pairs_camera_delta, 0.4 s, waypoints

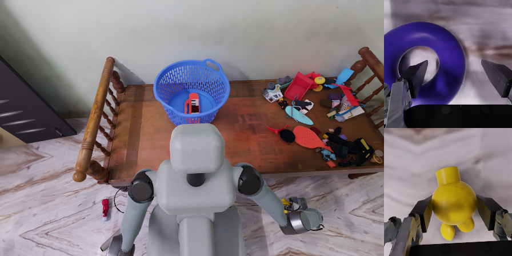R 707 576 1381, -4 16 99, 99 -9 6, 58. L -307 465 1450, 15 -15 98, 98 16 -12, 77. Camera 1117, 0 -51 -86

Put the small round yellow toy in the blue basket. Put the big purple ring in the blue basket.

R: position x=+0 y=+0 z=+0 grip=-41 | L: position x=+1 y=-2 z=+20 rotation rx=-1.2 ry=-0.7 rz=+1.3 grip=+1
